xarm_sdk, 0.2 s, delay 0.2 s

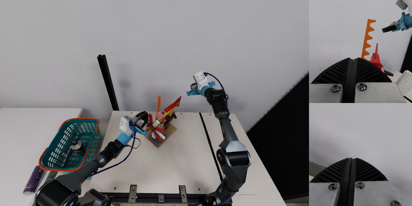R 554 -227 371, 90 9 -43, 25 -91 32, 0. L 364 72 303, 80 -58 16, -60 -78 16, 0. Camera -87 36 853, 70 -2 -71, 1 -100 3
right.set_servo_cartesian([554.1, -227.3, 370.8, 143.2, -57.4, 47.6])
right.set_gripper_position(0)
left.set_servo_cartesian([363.5, 72.1, 303.1, 45.4, -76.9, 98.0])
left.set_gripper_position(0)

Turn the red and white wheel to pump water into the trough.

right.set_servo_cartesian([538.8, -155.4, 347.5, 150.9, -50.3, 52.5])
left.set_servo_cartesian([363.3, 71.8, 302.9, 45.3, -76.9, 98.1])
